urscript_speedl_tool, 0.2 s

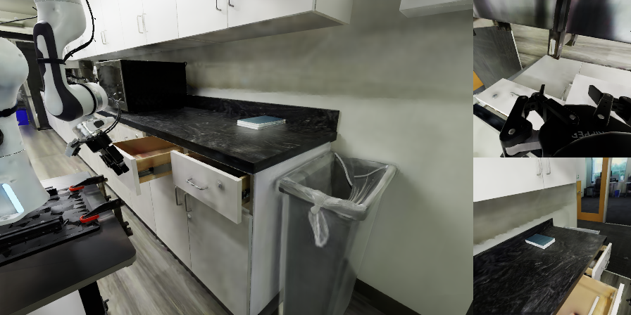R -421 345 776, 52 85 -4, -63 42 65, 88. Camera 248, 0 34 94, 100 -1 0

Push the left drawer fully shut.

speedl(in_tool([0.000, 0.000, 0.000, 0.00, 0.00, 0.00]), a=5)
rq_move(0)
